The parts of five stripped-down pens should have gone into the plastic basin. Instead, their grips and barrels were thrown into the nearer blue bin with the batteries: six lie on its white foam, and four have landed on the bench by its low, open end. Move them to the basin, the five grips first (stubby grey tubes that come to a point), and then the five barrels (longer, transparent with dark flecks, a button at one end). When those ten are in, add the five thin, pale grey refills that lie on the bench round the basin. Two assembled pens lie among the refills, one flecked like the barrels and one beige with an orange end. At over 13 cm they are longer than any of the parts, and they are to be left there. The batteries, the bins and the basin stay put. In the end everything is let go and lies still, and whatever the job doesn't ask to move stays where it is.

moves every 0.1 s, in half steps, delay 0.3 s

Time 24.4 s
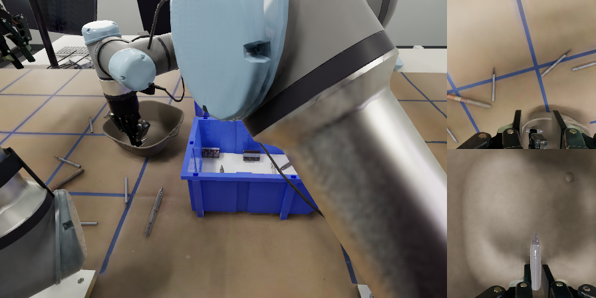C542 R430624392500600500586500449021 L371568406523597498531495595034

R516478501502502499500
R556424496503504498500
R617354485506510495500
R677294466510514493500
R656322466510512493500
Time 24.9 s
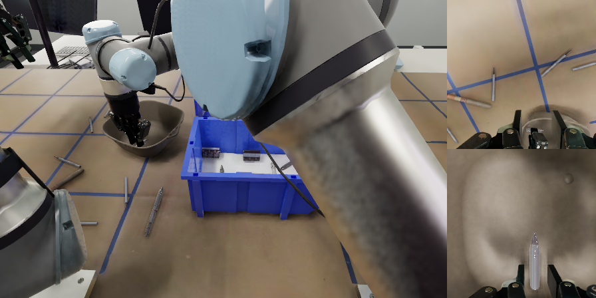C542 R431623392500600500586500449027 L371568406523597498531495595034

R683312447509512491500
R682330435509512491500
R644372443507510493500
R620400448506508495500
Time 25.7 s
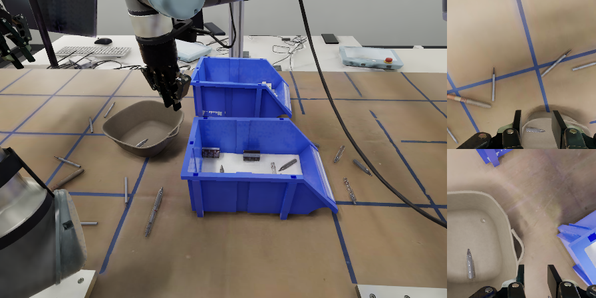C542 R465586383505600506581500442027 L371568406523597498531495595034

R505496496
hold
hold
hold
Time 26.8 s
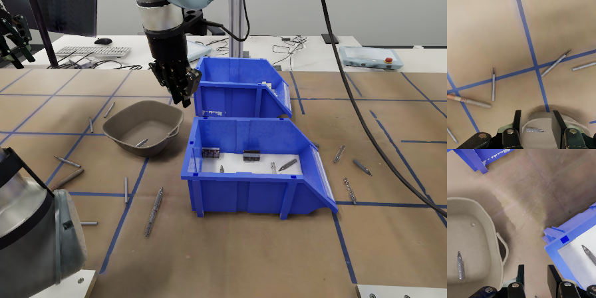C542 R472583381506600507581499441027 L371568406523597498531495595034

R743532448510514493500
R749540429511514492500
R690534439508510494500
R678538428508510494500
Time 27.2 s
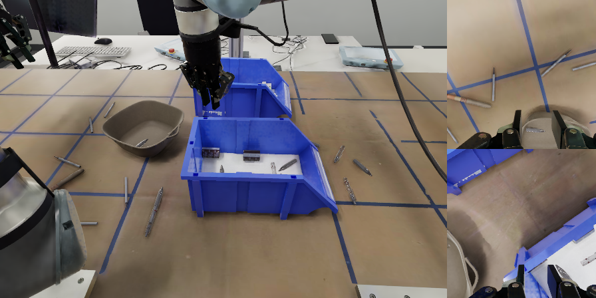C542 R492584379508599510579500438027 L371568406523597498531495595034

R658538425506510495500
R641538425505508494500
R612532436504508495500
R576524455505504496500
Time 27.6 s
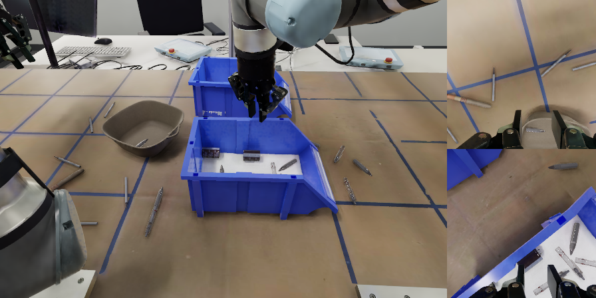C542 R518589371511598513575500434027 L371568406523597498531495595034

R545514473
R523508488
R511504495
R504502499
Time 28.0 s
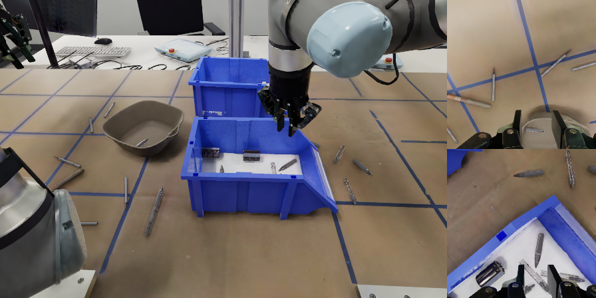C542 R532592364514598515573500432027 L371568406523597498531495595034

hold
hold
hold
hold
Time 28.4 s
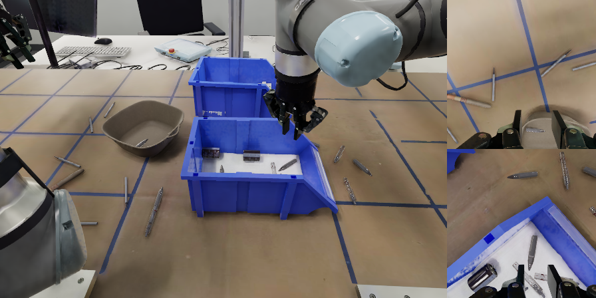C542 R534593362514598516573500432027 L371568406523597498531495595034

R500512500
R500524500
R500536500
R500544500
R500548497
R500548497
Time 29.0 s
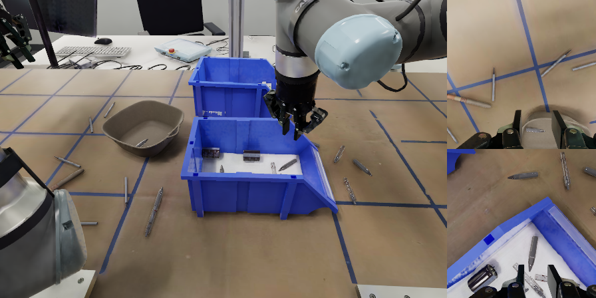C542 R534594363514598516573501432027 L371568406523597498531495595034

R500550497
R500550497
R499550498
R500550500
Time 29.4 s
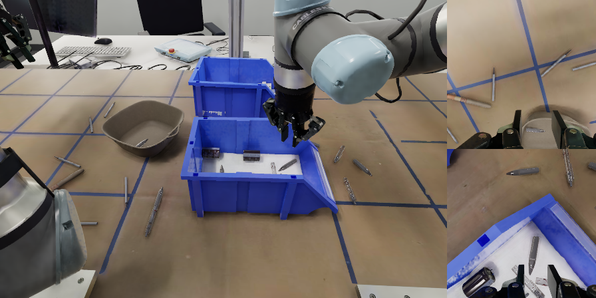C542 R534599363514598516573501432027 L371568406523597498531495595034

R500550500
R499552498
R500552497
R500552497
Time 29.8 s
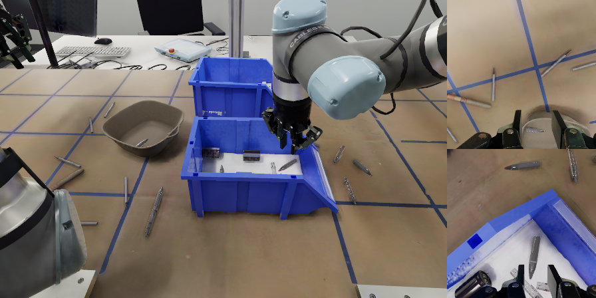C542 R534605362514598516573501432027 L371568406523597498531495595034

R500550497
R500550500
R501550502
R502550503
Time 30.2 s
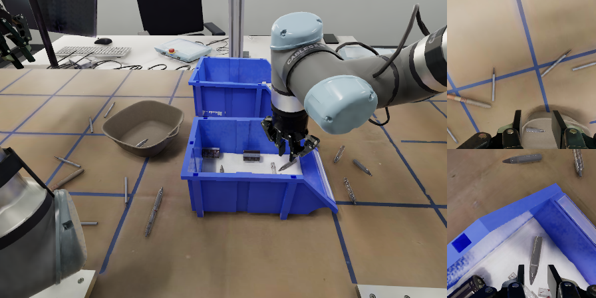C542 R534611362514598516573501432027 L371568406523597498531495595034

R504538502
R503528500
R502516499497502500473
R500510500497502500473
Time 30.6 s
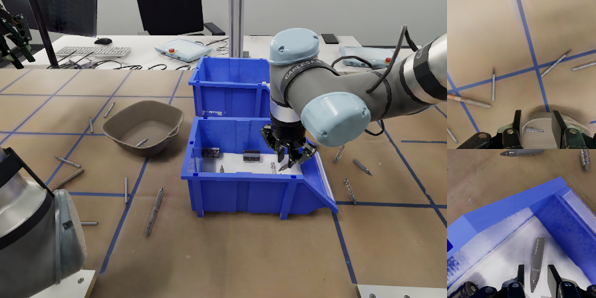C542 R534617363514598516573501432027 L371568406523597498531495595034

R500506500497502500473
hold
R500502500500500500484
R500500500500500500490
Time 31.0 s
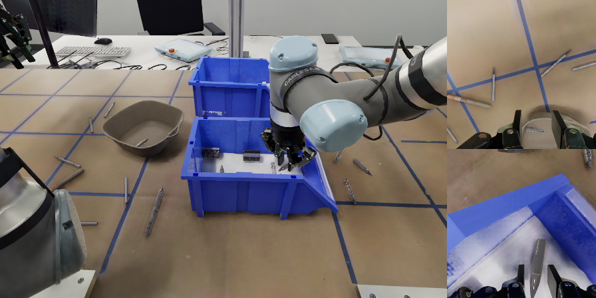C542 R535619363514598516573500432021 L371568406523597498531495595034

R500500500500500500490
R500500500500500500490
hold
hold
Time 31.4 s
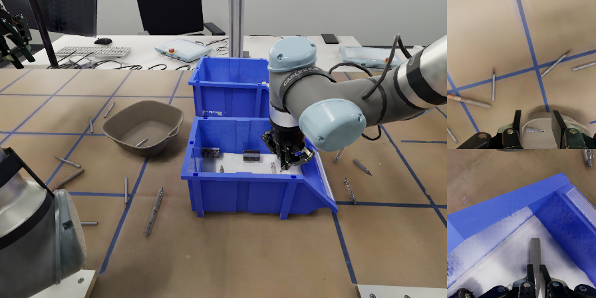C542 R535620363514598515573500431009 L371568406523597498531495595034

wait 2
R500486500
R500474500
R499464498
R497456500
R497452500
R497450500
R497448500
R499448498
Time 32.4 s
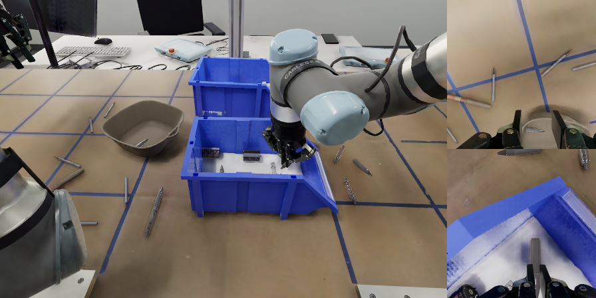C542 R535616363514598515573500431009 L371568406523597498531495595034

R499448498
R499448498
R499448498
R497448500
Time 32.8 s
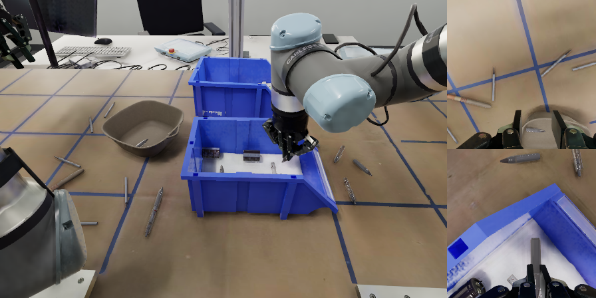C542 R535610363514598515573500431009 L371568406523597498531495595034

R497448500
R497448500
R497448500
R498448497
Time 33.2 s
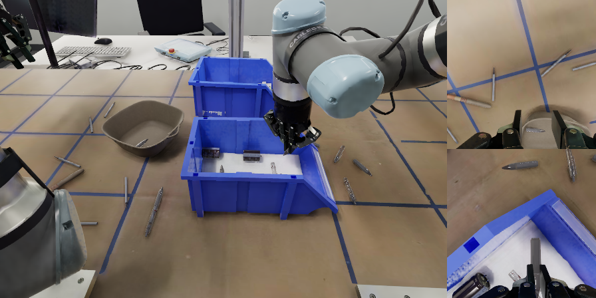C542 R535604363514598515573500431009 L371568406523597498531495595034

R498448497
R498448497
R499448498
R497448500
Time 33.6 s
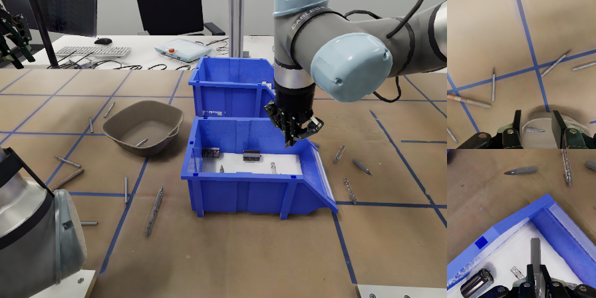C542 R534598363514598515573500431009 L371568406523597498531495595034

R497450500
R497462500
R499474498
R499484498
